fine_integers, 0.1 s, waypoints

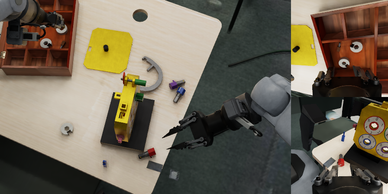R 384 90 53, -48 66 -58, 73 66 15, 31. L 579 526 60, 40 0 -92, -25 96 -11, 48. Camera 108 33 1015, 35 15 -92, 40 -92 0
38442,8966,5275,-8364,-21014,-6208,3087,57851,52640,6009,-3778,27058,-825,4811

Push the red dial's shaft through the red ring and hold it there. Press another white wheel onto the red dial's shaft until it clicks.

38010,9056,4866,-8037,-21383,-6347,3184,58132,53186,4933,-3977,27039,-930,4904
